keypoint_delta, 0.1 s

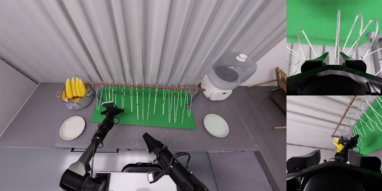R 21 448 70, -62 21 75, 31 95 -1, 60. L -232 707 337, -10 61 79, -99 2 -13, 21. Camera 865, 0 85 53, 100 0 0

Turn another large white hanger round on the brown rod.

R500500500499496500502505500 L498508504494497500503498501
